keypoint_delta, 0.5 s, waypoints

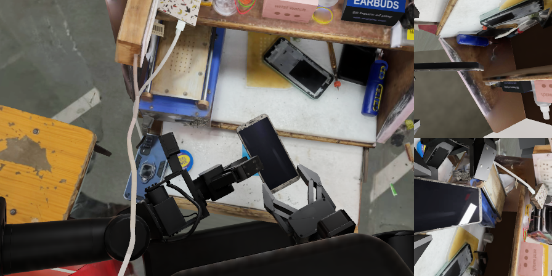R 145 689 82, -43 35 83, 89 -2 46, 70. L 104 688 121, 89 -2 46, 7 -98 -17, 107. Camera 864, 0 97 23, 100 0 0

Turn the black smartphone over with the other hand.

R500500500518499509483500491 L500503501498539507503460493
